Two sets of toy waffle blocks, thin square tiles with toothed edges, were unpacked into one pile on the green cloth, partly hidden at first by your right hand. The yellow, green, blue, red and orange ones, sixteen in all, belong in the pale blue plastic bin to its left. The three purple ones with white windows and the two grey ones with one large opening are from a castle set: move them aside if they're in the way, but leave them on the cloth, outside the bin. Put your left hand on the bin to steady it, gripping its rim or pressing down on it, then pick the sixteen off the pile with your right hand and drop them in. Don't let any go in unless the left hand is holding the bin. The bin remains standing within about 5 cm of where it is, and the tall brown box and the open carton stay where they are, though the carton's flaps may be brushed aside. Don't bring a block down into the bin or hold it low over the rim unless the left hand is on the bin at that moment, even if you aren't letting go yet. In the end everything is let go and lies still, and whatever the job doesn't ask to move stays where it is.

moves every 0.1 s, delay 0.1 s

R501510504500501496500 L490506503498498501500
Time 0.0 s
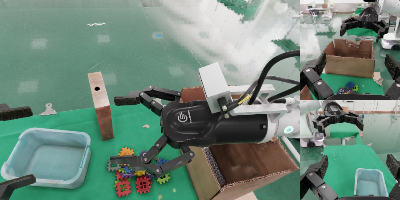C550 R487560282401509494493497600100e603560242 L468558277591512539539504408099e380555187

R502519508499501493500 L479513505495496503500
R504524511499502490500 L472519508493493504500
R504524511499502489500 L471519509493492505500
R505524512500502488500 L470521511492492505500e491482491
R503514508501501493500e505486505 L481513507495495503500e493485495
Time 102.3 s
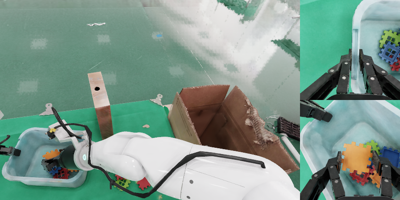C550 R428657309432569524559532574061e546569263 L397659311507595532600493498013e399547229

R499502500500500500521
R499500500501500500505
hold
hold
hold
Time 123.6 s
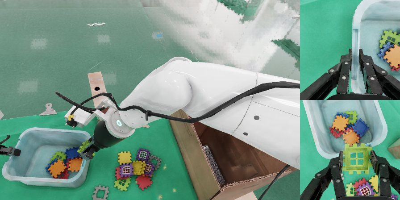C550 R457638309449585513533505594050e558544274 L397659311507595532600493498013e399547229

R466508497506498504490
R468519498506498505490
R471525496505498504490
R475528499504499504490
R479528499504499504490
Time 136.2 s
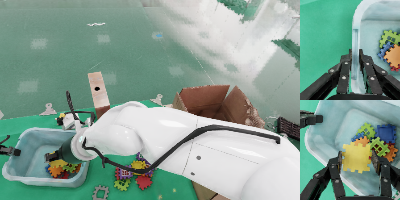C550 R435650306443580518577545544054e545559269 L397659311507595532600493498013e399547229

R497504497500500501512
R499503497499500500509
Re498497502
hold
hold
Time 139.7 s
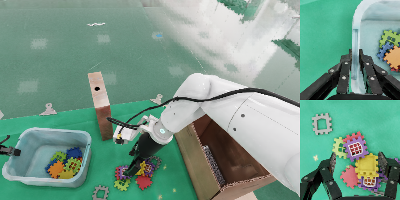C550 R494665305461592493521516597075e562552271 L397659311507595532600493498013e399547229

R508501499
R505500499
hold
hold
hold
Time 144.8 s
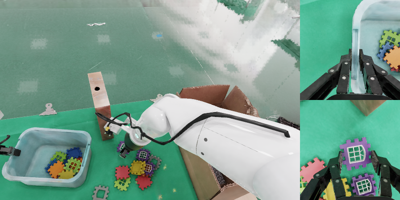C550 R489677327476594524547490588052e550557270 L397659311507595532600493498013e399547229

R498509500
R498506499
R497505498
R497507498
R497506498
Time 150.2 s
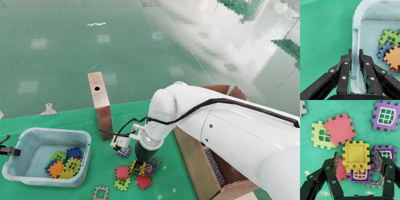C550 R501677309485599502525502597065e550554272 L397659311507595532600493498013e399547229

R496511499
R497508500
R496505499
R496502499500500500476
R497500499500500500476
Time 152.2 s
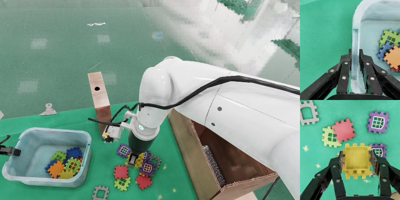C550 R497660308486599503525501597050e550544275 L397659311507595532600493498013e399547229

hold
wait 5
R488497500500499502476
R477495500501499503490
R467490500503499505490
R465486501504498506490
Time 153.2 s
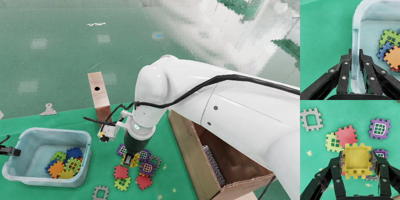C550 R489658308482598503525501597050e549543275 L397659311507595532600493498013e399547229

R466484502504497506490
R467483503504498506490
R466482501505498507490
R467482501505498507490
R481489502503498504490
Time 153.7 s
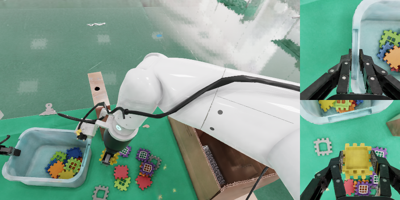C550 R474650307472595509522498598050e549542275 L397659311507595532600493498013e399547229

R480489503503498505490
R472486502504498507490
R466483501505498508490
R480491501503499504490
R478495500503499504490
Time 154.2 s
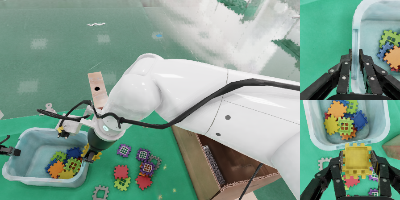C550 R460643308461591514519493598050e549542275 L397659311507595532600493498013e399547229

R469494501504498506490
R462493498505497508490
R477497499503499505490
R480508499502498504490
R474517502503498505490
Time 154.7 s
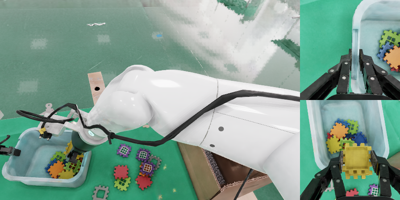C550 R447641309452586518517489598050e547546274 L397659311507595532600493498013e399547229

R477516500503498505490
R486522499502498504490
R492527502503499504490
R495529500502500504490
R495523499501499503490
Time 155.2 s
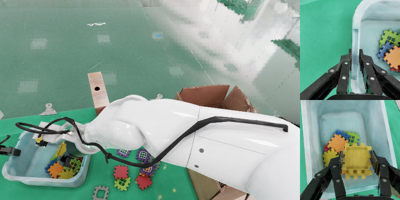C550 R438651309444580521516485598050e545555271 L397659311507595532600493498013e399547229

R498516502
R498513500
R497511498500500501490
R499511498
R500510499
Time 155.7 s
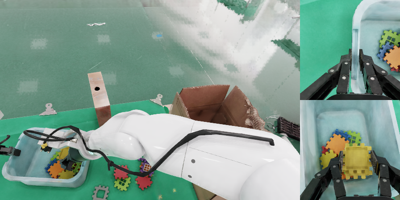C550 R438657311443580522516485598050e545560268 L397659311507595532600493498013e399547229

R499509499501499501490
R498509498
R501509498
R501506499500500500516
R499504498500500500516
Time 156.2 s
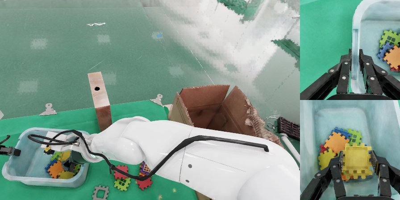C550 R438661311443579522515484598051e545562267 L397659311507595532600493498013e399547229

R499503499500500500513
R499502499
hold
R500501498
R500501498
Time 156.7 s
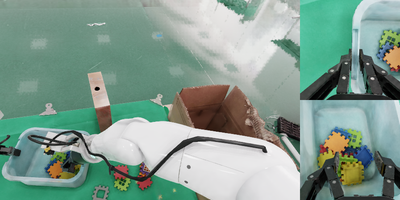C550 R438661311443579522516484597064e545563267 L397659311507595532600493498013e399547229

hold
hold
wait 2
R508491497498500499506
R515481495497501498506
R527469495496501495505
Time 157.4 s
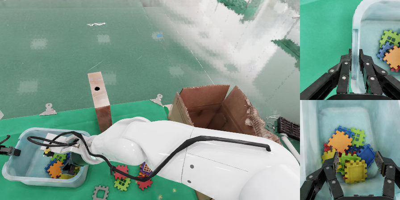C550 R439660308443580520515486598068e546561268 L397659311507595532600493498013e399547229

R536462493495500493500
R538468495495501493500
R536479497496501494500
R532488496496501495500
R530500499495501495500
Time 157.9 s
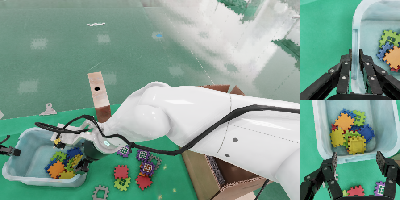C550 R457646304453587513515494599070e555549273 L397659311507595532600493498013e399547229

R531511500495500495500
R530515500495501495500
R527520500495502495500
R526525500494501495500
R526528499494501494500
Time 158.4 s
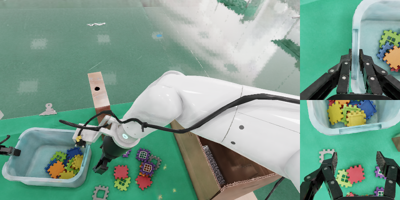C550 R470654305460592507515499599070e557547273 L397659311507595532600493498013e399547229

R515517498496501496500
R514513496497500498500
R519514497496500498500
R524515499496501497500
R517510499497501497500
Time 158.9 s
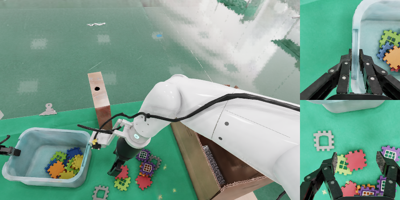C550 R483664305467594500516505599070e556550273 L397659311507595532600493498013e399547229

R511507498
R509504497
R509503498
R508501500
R506500499499500500500
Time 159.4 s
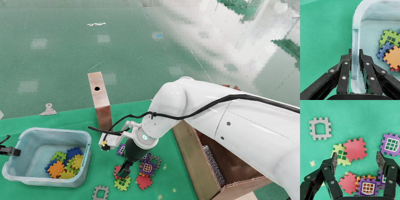C550 R488666304469595499516506598070e557551272 L397659311507595532600493498013e399547229

R506500499
R507500499
R507500499
R503500498
hold
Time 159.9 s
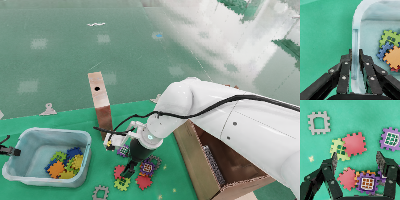C550 R491667304469595498516507598070e559551272 L397659311507595532600493498013e399547229

hold
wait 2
R498506499499501501500
R496514499
R493523499498500503500
R489527499497500505500
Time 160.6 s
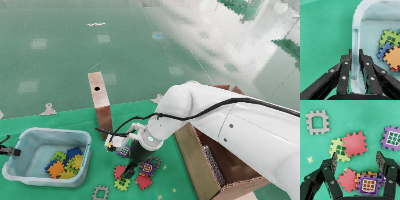C550 R491670304468595498516508598070e557553271 L397659311507595532600493498013e399547229

R491525499497502504500
R489521497498501503500
R490514498
R492511498
R494506500
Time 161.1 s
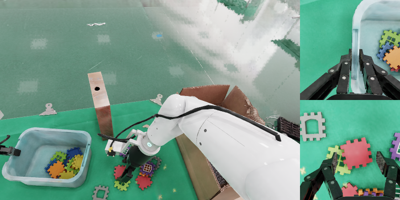C550 R488681304463593495516512598070e548560269 L397659311507595532600493498013e399547229

R495504500
R497502500500500500471
R498500500500500500471
R498500500500500500480
R499500501500500500489
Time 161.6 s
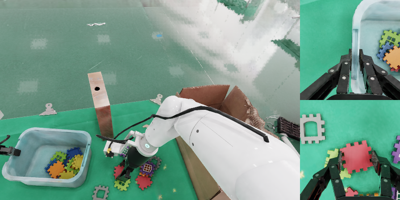C550 R486682304463593495517512598054e545560268 L397659311507595532600493498013e399547229

R499500500500500500489
R499500500500500500489
R502495501
R505490501
R506479503
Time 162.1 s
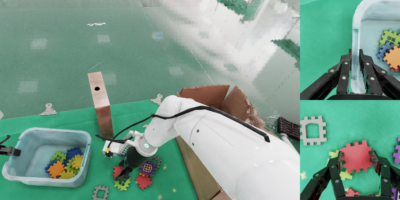C550 R486680303463593494517513598054e547559269 L397659311507595532600493498013e399547229

R508471504
R504464505
R501462505
R497469505
R496477504
